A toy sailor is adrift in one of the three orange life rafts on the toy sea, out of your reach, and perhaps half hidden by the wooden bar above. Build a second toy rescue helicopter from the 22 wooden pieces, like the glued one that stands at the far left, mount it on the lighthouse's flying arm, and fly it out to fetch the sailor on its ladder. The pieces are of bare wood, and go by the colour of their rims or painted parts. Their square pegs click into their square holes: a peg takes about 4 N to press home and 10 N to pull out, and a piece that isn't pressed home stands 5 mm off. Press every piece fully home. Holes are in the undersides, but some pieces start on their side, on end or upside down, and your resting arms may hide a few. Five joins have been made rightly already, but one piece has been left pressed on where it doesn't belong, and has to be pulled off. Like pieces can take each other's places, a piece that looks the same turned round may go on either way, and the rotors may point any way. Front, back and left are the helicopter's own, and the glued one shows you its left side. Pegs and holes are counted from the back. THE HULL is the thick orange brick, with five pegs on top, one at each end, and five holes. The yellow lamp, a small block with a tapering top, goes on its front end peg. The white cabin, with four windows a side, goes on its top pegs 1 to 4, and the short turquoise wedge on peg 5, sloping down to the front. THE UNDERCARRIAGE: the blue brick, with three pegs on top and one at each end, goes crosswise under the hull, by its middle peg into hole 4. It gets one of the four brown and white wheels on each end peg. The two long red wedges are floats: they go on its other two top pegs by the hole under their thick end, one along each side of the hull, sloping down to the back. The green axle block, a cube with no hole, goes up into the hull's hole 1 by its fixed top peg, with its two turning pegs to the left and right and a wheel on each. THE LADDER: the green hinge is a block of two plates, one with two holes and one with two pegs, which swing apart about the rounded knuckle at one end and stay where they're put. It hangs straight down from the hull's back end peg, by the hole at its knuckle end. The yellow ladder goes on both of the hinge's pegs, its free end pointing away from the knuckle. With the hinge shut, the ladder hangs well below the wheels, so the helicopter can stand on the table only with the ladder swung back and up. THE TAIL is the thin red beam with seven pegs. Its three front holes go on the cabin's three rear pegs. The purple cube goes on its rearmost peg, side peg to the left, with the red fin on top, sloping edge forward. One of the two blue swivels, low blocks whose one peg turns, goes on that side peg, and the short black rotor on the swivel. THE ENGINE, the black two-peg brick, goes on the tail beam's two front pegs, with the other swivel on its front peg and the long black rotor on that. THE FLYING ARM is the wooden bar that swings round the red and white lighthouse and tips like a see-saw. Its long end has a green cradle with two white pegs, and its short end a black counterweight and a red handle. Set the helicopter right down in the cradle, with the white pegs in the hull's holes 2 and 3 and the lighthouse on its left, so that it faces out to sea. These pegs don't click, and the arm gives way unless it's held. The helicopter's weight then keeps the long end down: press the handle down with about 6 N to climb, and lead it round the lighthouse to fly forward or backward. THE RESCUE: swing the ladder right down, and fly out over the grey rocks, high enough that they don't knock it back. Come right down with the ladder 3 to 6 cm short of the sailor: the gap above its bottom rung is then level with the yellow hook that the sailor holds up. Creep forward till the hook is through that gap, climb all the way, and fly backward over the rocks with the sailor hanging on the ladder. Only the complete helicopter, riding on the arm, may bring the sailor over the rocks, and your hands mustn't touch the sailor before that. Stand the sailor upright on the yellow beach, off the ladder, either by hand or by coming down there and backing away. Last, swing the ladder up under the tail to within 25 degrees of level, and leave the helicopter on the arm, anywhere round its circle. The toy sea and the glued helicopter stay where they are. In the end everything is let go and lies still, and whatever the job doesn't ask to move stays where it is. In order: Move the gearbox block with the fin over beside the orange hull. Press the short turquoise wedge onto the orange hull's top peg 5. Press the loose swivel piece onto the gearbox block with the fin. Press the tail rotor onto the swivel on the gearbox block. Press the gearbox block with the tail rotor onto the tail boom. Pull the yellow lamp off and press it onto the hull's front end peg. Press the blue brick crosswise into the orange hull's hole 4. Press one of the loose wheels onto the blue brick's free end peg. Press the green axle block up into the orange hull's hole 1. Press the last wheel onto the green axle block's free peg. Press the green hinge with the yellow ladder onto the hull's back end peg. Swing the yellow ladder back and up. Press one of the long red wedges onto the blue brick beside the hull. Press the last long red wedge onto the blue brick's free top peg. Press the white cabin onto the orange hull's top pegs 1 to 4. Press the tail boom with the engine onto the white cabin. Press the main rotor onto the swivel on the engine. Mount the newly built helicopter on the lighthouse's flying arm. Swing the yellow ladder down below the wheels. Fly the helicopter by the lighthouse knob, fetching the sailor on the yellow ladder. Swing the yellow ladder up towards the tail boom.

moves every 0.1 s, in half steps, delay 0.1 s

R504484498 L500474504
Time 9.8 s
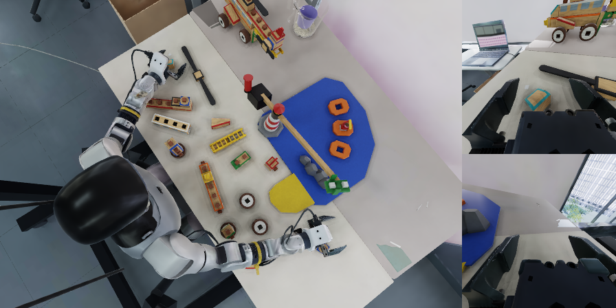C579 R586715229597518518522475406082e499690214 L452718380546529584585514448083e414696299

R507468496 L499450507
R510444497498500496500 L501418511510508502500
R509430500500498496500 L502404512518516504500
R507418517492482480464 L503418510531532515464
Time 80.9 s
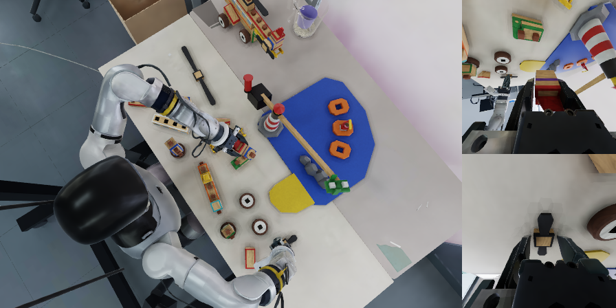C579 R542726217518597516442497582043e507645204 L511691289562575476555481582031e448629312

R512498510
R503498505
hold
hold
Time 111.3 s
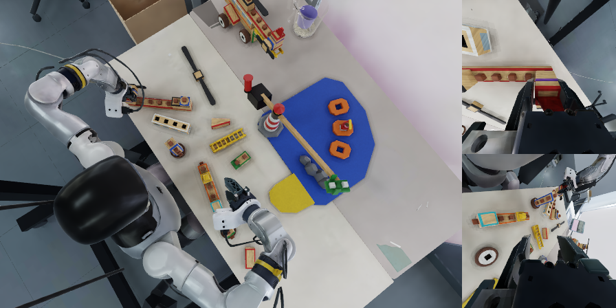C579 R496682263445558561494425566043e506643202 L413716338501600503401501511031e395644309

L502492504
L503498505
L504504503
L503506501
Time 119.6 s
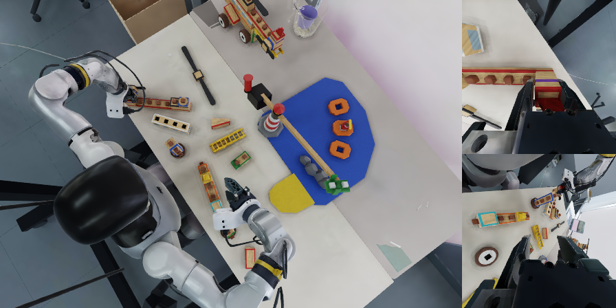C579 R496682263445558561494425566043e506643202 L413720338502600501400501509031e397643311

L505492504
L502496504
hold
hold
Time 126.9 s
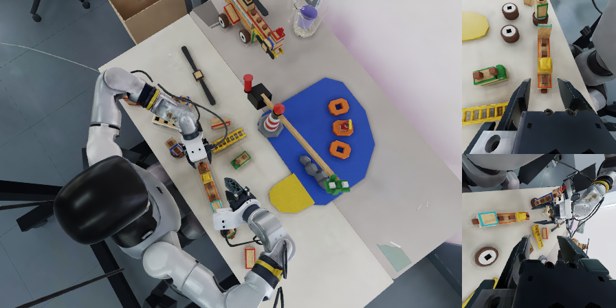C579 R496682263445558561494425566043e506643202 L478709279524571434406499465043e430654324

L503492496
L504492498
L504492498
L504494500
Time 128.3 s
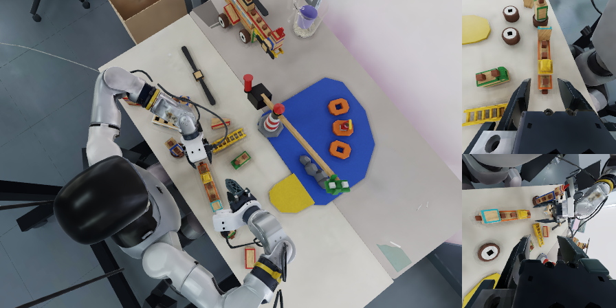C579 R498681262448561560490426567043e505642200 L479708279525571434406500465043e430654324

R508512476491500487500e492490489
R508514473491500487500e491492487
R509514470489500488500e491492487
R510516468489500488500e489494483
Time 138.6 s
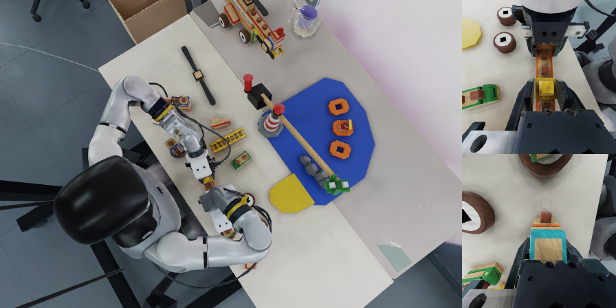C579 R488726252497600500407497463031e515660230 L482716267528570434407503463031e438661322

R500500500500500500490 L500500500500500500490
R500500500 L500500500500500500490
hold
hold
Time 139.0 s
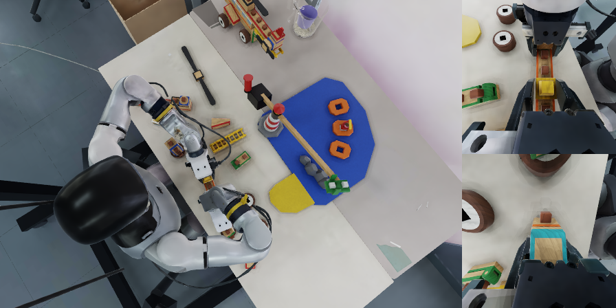C579 R488726253497600500407497463031e515660230 L482716267526570434407500464031e439661322

L502496499
L502496499
R502508490496502500490 L505490493498502496490
R501514484493504499490 L508484489495502494490
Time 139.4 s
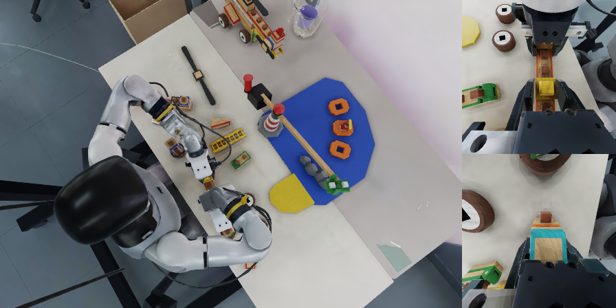C579 R488726253497600500407497463031e515660230 L482716268526571434407501464031e439660322

R501516481493504499490 L508484489494502492490
R500516482493504499490 L510478488493502490490
R499518480492504502490 L512474485493504490490
R498518479492504502490 L514470484493504490490
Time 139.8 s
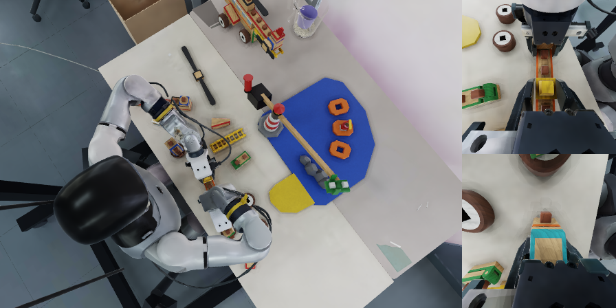C579 R488726253497600500407497464031e515660230 L482716268527571434407501464031e439660322

R499518480491504500490 L512472485494504485490
R499518480491502500490 L512472485496504480490
R499518480491502500490 L512474485497504490490
R498518479492504502490 L512474485497504504490
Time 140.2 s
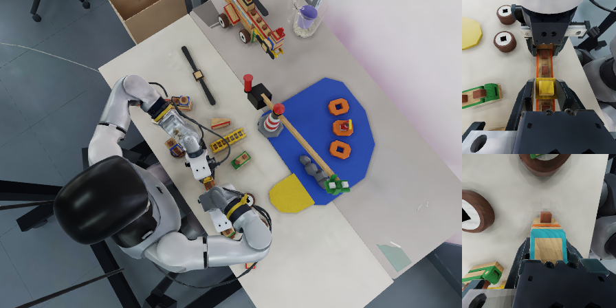C579 R488726253497600500407497464031e515660230 L482716268528571436407504464031e439660322

R498518479492504502490 L512474485486504503490
R499518480492502502490 L513474486474502493490
R500500500500500500490 L500500500500500500490
R500500500 L500500500500500500490
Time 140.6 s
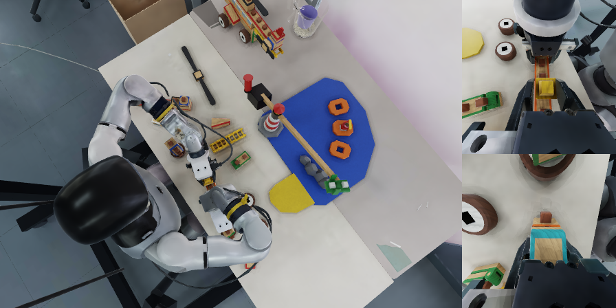C579 R489726252498600499407498464031e515660230 L483713266526566430406500465031e439660322

L497498495
R496502497 L500496491493500499490
R496502497 L504498500
R496502497 L505498502
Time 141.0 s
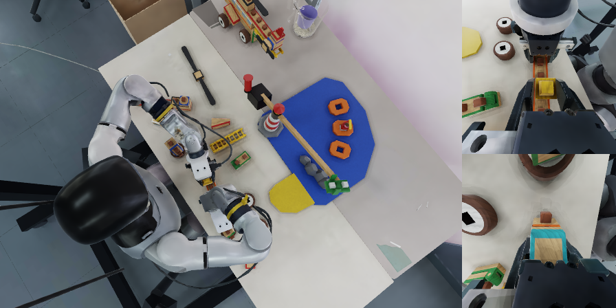C579 R489726252498600499406498465031e515660229 L482713265525567430406500467031e439660322

R496502497 L505498502
R495500498497498504490 L503482510502494499490
R490500498 L500466518504492500490
R493500499 L496444527505492502490
R493500499 L492434527
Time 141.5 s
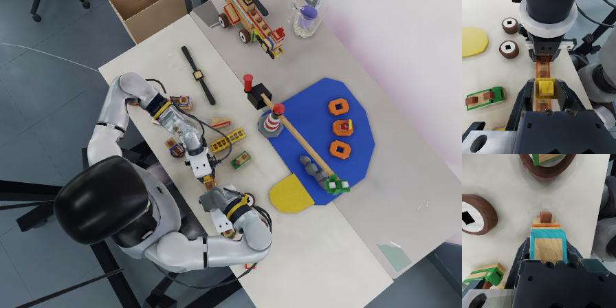C579 R489726252499600499407498464031e515660230 L483708269528569433407502463031e436655323

R496500500 L503420537511502490490
R496500500 L518410543520506478490
R495500498 L530402541532510470490
R496500500 L535404540537508467490
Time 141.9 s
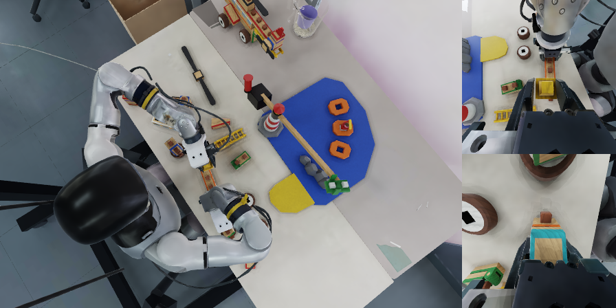C579 R489726252499600499407498464031e516659230 L486692277535573441407517466031e431645323

R492476502498498510490 L532412535535506468490
R490450503499498514490 L530418532532504470490
R479446507499498528490 L524430524527502474490
R461458507501496540490 L519438519525502478490
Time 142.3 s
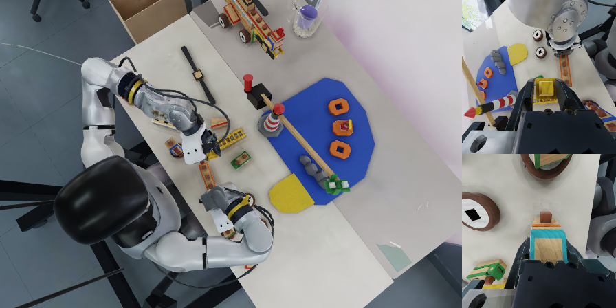C579 R487720252491600498407491464031e516657228 L490677281546576453411540477031e428638321

R456470507501498549490 L513464516513498486490e496498500
R467474511502498546490 L507484510506498495490e499506503
R473470510500500547490 L505494506
R480468506497502547490 L505494504
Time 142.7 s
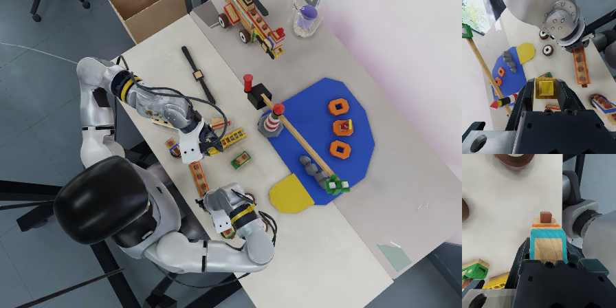C579 R479716252460592496415461464031e516657224 L491672282549576458413545479031e428636321

R490464503496508545490 L505496504
R492462497493510547490 L505498504
R493454495489518551490e498482474 L505498504
R493448495487524557490e497482477 L505498504
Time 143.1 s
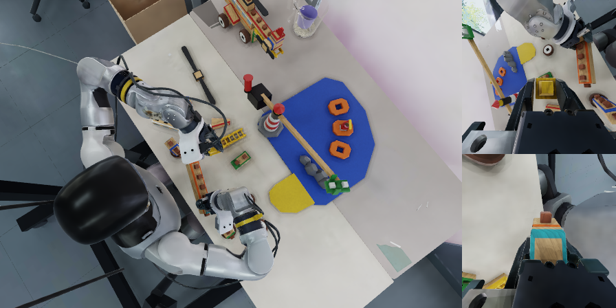C579 R477710250435576494428437472031e516658219 L491672282550576458413546480031e428636321

R489444497481530562490 L504498503
R487444500479534563490
R487446509477538564490
R488444515477542564490
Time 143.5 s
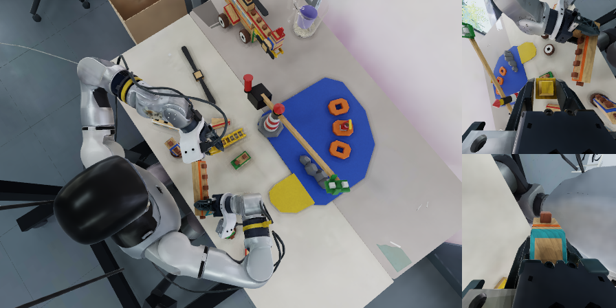C579 R475702250412548501452413494031e515657216 L492672283550576459414546479031e428636321

R487446527476544567490
R491450534475546565490
R498456544474548563490
R505458552474548561490
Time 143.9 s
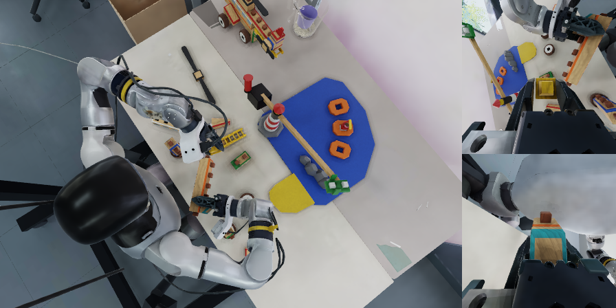C579 R473695254404516521488402517031e515661215 L492672283550576459414546479031e428636321

R516462561475548560490
R526466567476550558490
R544470574479554554490
R554472578480554551490
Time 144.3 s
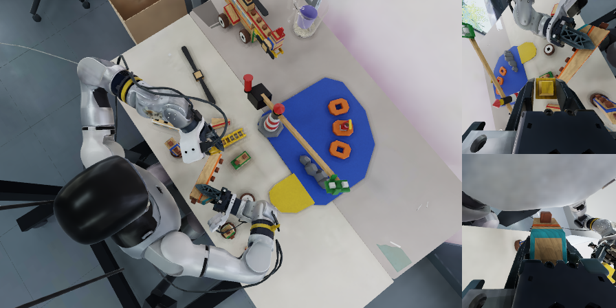C579 R476691265413490548526408530031e514666217 L492672283550576459414546479031e428636321

R566476587481556550490
R575478591480558549490
R581478598479558550490e503498544
R582476604477556551490
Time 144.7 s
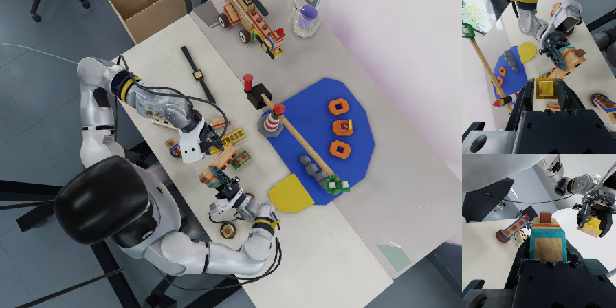C579 R486689279437477574560424528031e514668223 L492672283550576459414546479031e428636321

R572488593473548548490
R568500577469544548490
R545492546476532535490
R526478524484522524490
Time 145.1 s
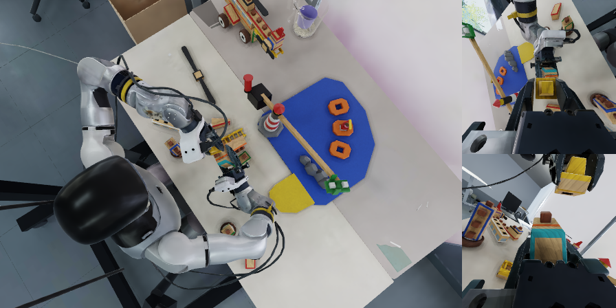C579 R495689293462479590582447522031e514666230 L492672283550576459414546479031e428636321

R507472505491512514490
R499470498498506505490
R499476498
R501482502
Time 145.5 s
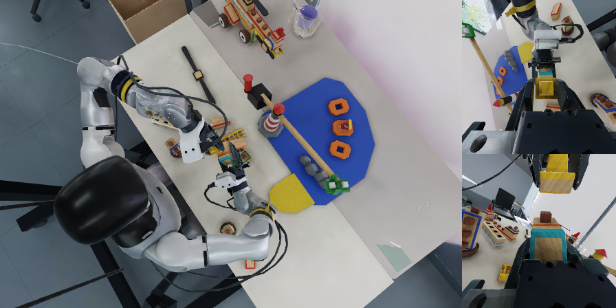C579 R496686293468481593586453520031e515661230 L492672283550576459414546479031e428636321

R502488504
R505488504
R505488504
R505488504
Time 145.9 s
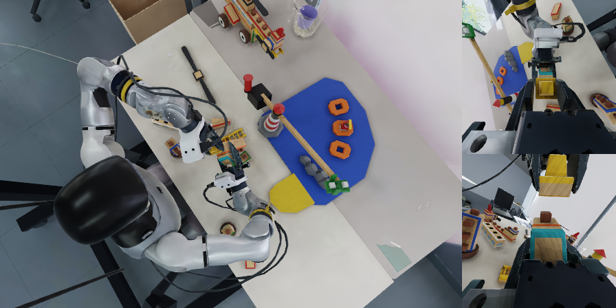C579 R495685293468481593586453520031e515661230 L492672283550576459414546479031e428636321

R504490503
R503492501
R501494502
R501496502
